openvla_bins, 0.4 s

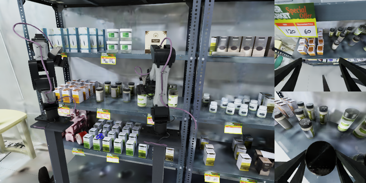R 36 1 1175, -34 25 91, 92 -9 37, 66. L -489 -168 1064, 19 26 95, 97 10 -22, 90. Camera 477, 0 -95 -31

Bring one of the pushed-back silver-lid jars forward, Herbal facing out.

133 132 112 131 107 122 148 128 128 128 128 128 128 255
